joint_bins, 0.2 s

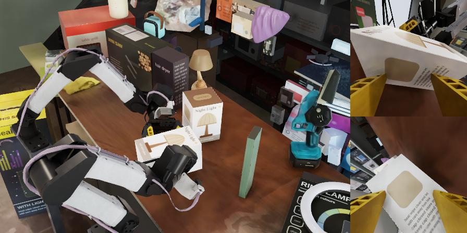R joints -4 58 12 10 -33 101, 273 -236 99, 72 50 -48, -63 21 -74, 89. L joints -35 136 84 19 75 18, 322 -113 88, -38 -91 -15, -91 34 23, 85. Camera -256 -856 884, 52 62 -59, 77 -64 0

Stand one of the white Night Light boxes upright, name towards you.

128 126 127 130 126 129 240 128 122 126 119 126 133 231
